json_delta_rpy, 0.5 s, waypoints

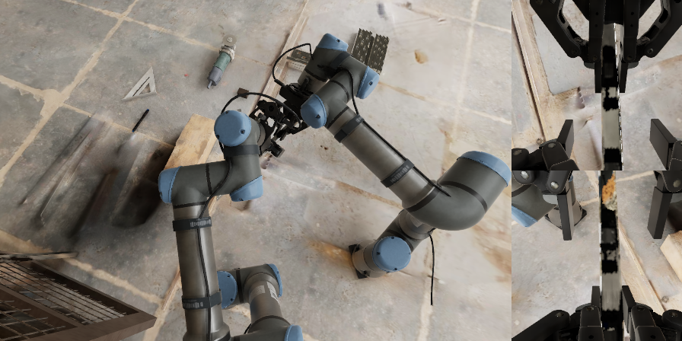R 422 20 444, -41 52 -75, 79 61 0, 20. L 389 65 472, 29 -37 -89, -78 -62 0, 68. Camera -8 183 1269, 36 -7 -93, -19 -98 0

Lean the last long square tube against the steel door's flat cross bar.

{"right": {"position": {"x": -0.1, "y": 0.2, "z": 0.0}, "grip": 0.01}, "left": {"position": {"x": 0.7, "y": -0.8, "z": -24.0}, "rotation": {"roll": 0.0, "pitch": -0.3, "yaw": 0.0}, "grip": 0.59}}
